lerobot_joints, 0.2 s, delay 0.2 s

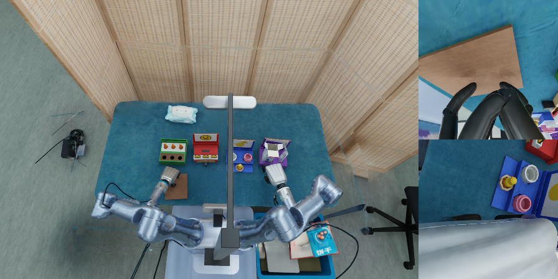R joints 35 -77 -27 -114 -75 106 -31, 303 -246 170, 23 44 -87, 89 27 37, 18, tips -6 99 110, -24 114 139, -25 80 84, -39 82 69, -57 80 62. L joints -19 -82 -9 -106 56 55 57, 299 229 27, -13 -49 -86, 96 -27 0, 34, tips 28 92 117, 56 119 141, 46 80 85, 53 84 62, 67 80 48. Camera -134 30 1366, 47 1 -88, 3 -100 0
{"right_j1.pos": 35.2, "right_j2.pos": -77.1, "right_j3.pos": -27.3, "right_j4.pos": -114.3, "right_j5.pos": -74.8, "right_j6.pos": 106.0, "right_j7.pos": -31.1, "right_grip.pos": 17, "right_thumb_x.pos": -6.0, "right_thumb_y.pos": 99.2, "right_thumb_z.pos": 109.7, "right_index_x.pos": -24.3, "right_index_y.pos": 113.9, "right_index_z.pos": 138.6, "right_middle_x.pos": -24.6, "right_middle_y.pos": 80.2, "right_middle_z.pos": 83.5, "right_ring_x.pos": -39.3, "right_ring_y.pos": 82.2, "right_ring_z.pos": 69.3, "right_little_x.pos": -56.7, "right_little_y.pos": 79.8, "right_little_z.pos": 61.6, "left_j1.pos": -18.7, "left_j2.pos": -81.9, "left_j3.pos": -9.1, "left_j4.pos": -106.0, "left_j5.pos": 55.7, "left_j6.pos": 54.5, "left_j7.pos": 56.9, "left_grip.pos": 33, "left_thumb_x.pos": 27.5, "left_thumb_y.pos": 92.1, "left_thumb_z.pos": 116.6, "left_index_x.pos": 56.2, "left_index_y.pos": 118.9, "left_index_z.pos": 140.7, "left_middle_x.pos": 46.2, "left_middle_y.pos": 79.8, "left_middle_z.pos": 84.6, "left_ring_x.pos": 53.2, "left_ring_y.pos": 84.4, "left_ring_z.pos": 62.1, "left_little_x.pos": 66.8, "left_little_y.pos": 80.3, "left_little_z.pos": 48.2}

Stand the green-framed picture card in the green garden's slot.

{"right_j1.pos": 35.2, "right_j2.pos": -77.2, "right_j3.pos": -27.3, "right_j4.pos": -114.3, "right_j5.pos": -74.8, "right_j6.pos": 106.0, "right_j7.pos": -31.2, "right_grip.pos": 23, "right_thumb_x.pos": -5.7, "right_thumb_y.pos": 99.5, "right_thumb_z.pos": 108.8, "right_index_x.pos": -24.3, "right_index_y.pos": 113.8, "right_index_z.pos": 138.5, "right_middle_x.pos": -24.6, "right_middle_y.pos": 80.2, "right_middle_z.pos": 83.5, "right_ring_x.pos": -39.2, "right_ring_y.pos": 82.2, "right_ring_z.pos": 69.3, "right_little_x.pos": -56.7, "right_little_y.pos": 79.8, "right_little_z.pos": 61.6, "left_j1.pos": -19.4, "left_j2.pos": -83.7, "left_j3.pos": -8.8, "left_j4.pos": -104.3, "left_j5.pos": 54.6, "left_j6.pos": 54.6, "left_j7.pos": 57.6, "left_grip.pos": 38, "left_thumb_x.pos": 27.2, "left_thumb_y.pos": 92.5, "left_thumb_z.pos": 115.9, "left_index_x.pos": 56.2, "left_index_y.pos": 118.8, "left_index_z.pos": 140.7, "left_middle_x.pos": 46.2, "left_middle_y.pos": 79.8, "left_middle_z.pos": 84.6, "left_ring_x.pos": 53.2, "left_ring_y.pos": 84.4, "left_ring_z.pos": 62.1, "left_little_x.pos": 66.8, "left_little_y.pos": 80.3, "left_little_z.pos": 48.2}
